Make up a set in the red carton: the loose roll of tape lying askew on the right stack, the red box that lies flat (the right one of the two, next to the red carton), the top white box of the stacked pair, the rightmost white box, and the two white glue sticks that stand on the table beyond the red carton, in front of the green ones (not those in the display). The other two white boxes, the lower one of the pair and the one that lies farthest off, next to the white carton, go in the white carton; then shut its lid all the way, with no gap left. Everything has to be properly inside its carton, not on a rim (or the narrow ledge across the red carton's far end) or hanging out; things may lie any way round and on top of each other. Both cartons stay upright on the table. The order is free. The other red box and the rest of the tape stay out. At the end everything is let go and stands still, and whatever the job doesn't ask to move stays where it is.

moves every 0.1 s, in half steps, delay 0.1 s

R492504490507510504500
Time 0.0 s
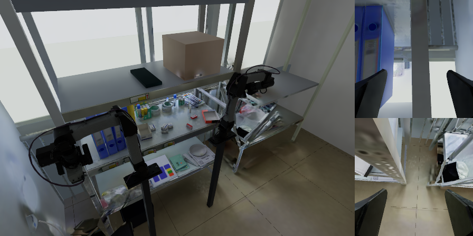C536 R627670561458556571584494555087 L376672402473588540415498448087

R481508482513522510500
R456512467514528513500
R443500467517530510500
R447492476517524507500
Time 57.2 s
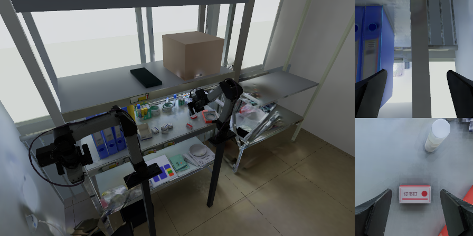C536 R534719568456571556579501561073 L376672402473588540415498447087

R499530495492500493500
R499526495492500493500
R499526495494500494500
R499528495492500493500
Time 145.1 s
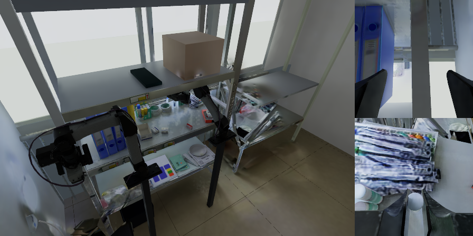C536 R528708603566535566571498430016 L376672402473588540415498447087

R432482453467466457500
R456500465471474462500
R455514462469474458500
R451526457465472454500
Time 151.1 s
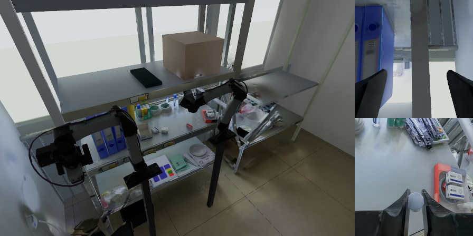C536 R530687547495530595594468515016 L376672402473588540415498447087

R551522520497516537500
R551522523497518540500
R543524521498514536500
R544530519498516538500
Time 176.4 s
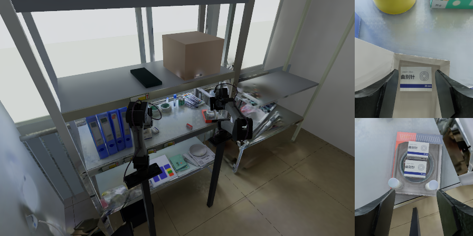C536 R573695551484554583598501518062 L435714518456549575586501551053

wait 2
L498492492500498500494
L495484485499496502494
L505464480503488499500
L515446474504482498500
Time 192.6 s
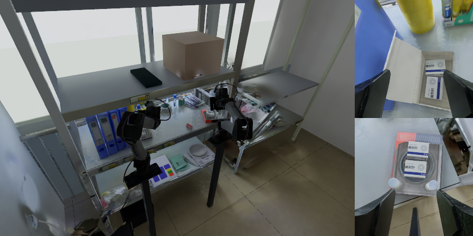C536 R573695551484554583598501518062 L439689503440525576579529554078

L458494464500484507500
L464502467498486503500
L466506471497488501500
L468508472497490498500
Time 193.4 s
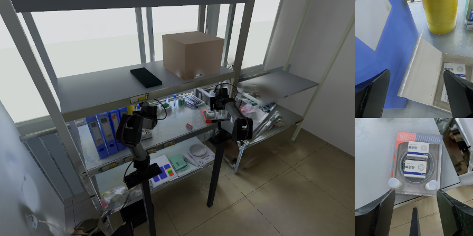C536 R573695551484554583598501518062 L430687498431524568572528563078

L493502489
L495500493
L497500494
L497500494
L497500494
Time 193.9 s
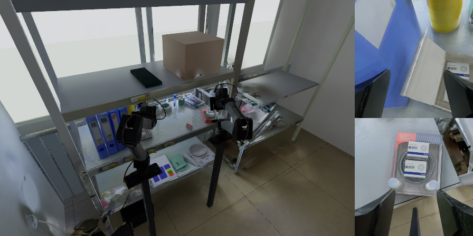C536 R573695551484554583598501518062 L429688497430525567571528564078

L497502494
L499506495
L502510497
L503508499
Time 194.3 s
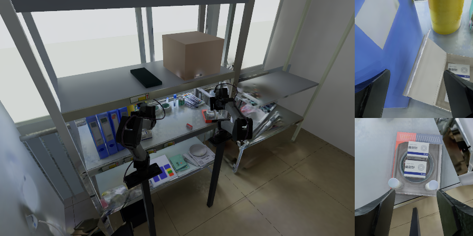C536 R573695551484554583598501518062 L428687497430525567571526565078

L501504498
hold
hold
hold
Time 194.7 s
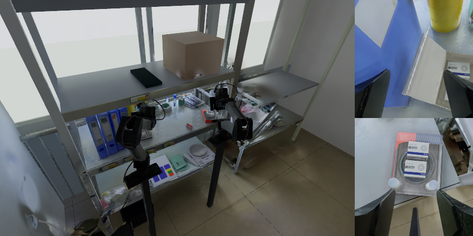C536 R573695551484554583598501518062 L429688496431525568572527564078

hold
L500514500495500501500
L501528498488500500500
L501540498483498502500
L501552498479498504500
L501556498477498503500
L500552496479498504500
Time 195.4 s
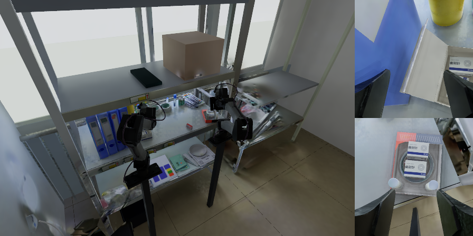C536 R573695551484554583598501518062 L429692496430529566572531562078

L500558488478498501500
L501566482475496499500
L521548492480498495500
L539524504489500491500
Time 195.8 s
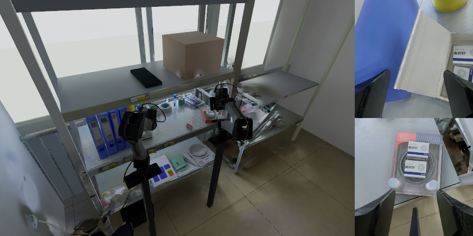C536 R573695551484554583598501518062 L429700495430536562571537560078

L555494521500500488500
L565472536508500486500
L566470541512500484500
L564478537510500483500
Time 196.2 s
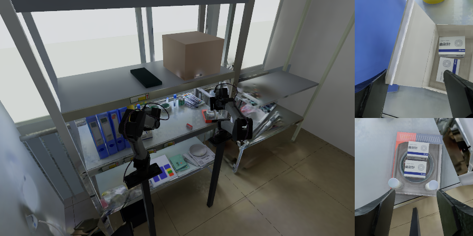C536 R573695551484554583598501518062 L437700497435541564575531558078

L563490535508502482500
L567498537508504479500
L571510541508508475500
L575516546510510471500
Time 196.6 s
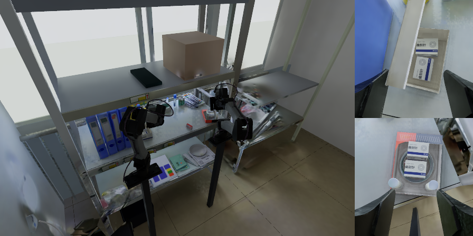C536 R573695551484554583598501518062 L446699502440544567579520557078

L557512538508508479500
L549520531507508481500
L543524530508508482500
L538522529507506483500
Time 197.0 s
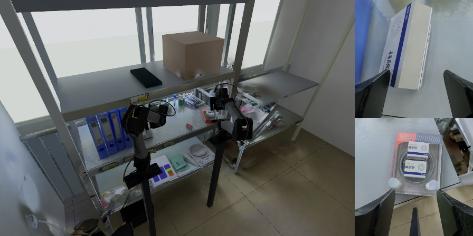C536 R573695551484554583598501518062 L452703505447549569583512555078

L528526523508506486500
L518528517505504487500
L511530513504502489500
L507528511502502492500
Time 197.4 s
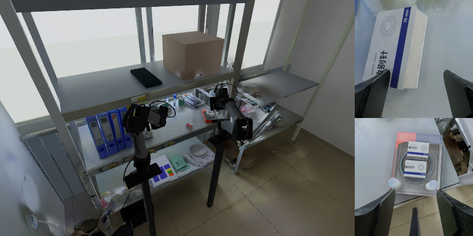C536 R573695551484554583598501518062 L455706506452551571585505553078

L503526511503500495500
L501524510
L501524510
L499524509502500497500
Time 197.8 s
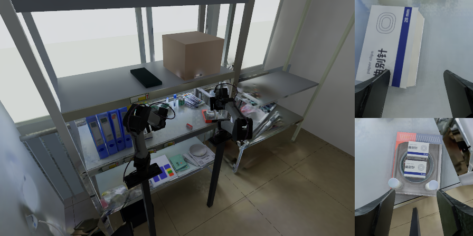C536 R573695551484554583598501518062 L456710506454553571585503552078

L499520509
L499516509
L501518505
L502518504
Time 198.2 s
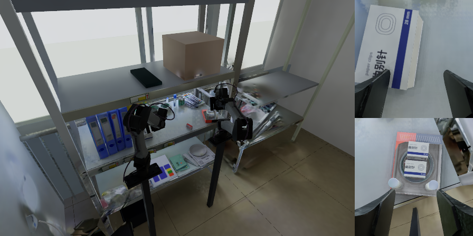C536 R573695551484554583598501518062 L455710507455552572585501553078

L502518504
L502518504
L502518501
L501518498
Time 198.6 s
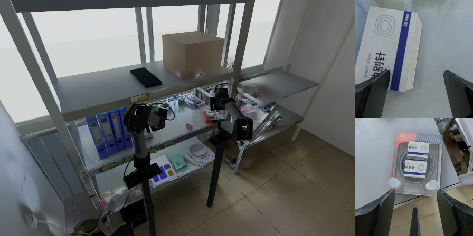C536 R573695551484554583598501518062 L455710508454551573585500553078

L500518496
L500518496
L501518494495502501500
L500518493495502501500
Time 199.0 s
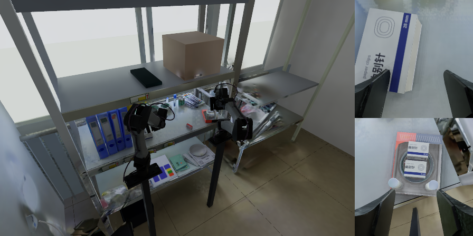C536 R573695551484554583598501518062 L455710508454550573584500554078

L501518491493502500500
L501518491493502500500
L501518491493502500500
L498500487497502498500
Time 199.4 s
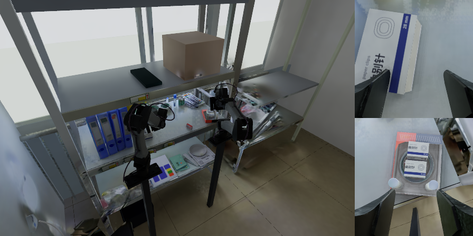C536 R573695551484554583598501518062 L455710508454550573584499554078

L498482483501502498500
L506464471505502496500
L513444461507502495500
L520432458509502496500
L526426460511502497500
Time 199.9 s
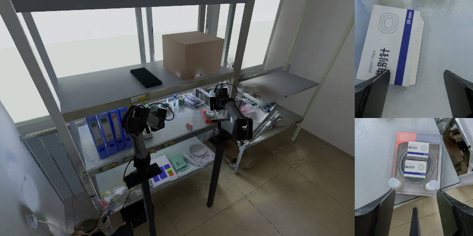C536 R573695551484554583598501518062 L456707505456550574585496552078

L515448467506500501500
L500466477504496505500
L489476487503492506500
L489474491506492506500
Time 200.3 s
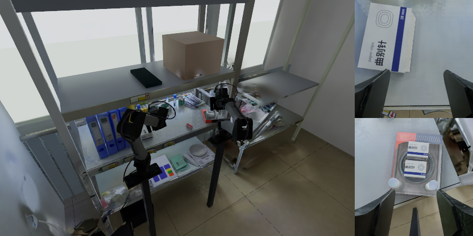C536 R573695551484554583598501518062 L460703501460551577587493549078

L490472494506492506500
L491470495508494507500
L492472498509494505500
L495474501507496504500
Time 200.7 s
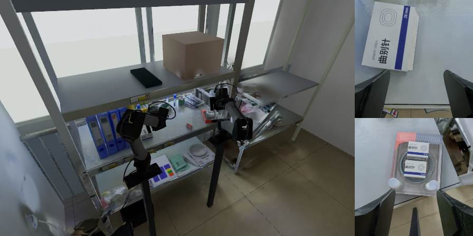C536 R573695551484554583598501518062 L459702500458550576586494551078

L496484502
L498492503
L501492505
L503492506
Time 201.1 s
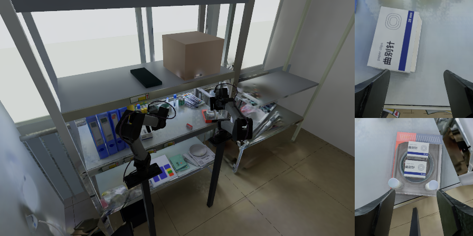C536 R573695551484554583598501518062 L458700499456548576585495552078

L503492506
L504494505
L502496504
hold
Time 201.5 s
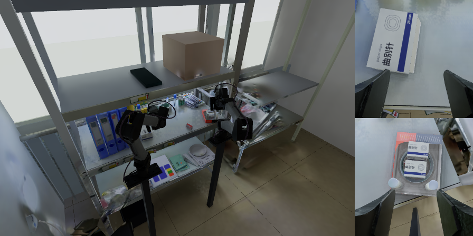C536 R573695551484554583598501518062 L458699500456547576585494552078

hold
hold
hold
hold
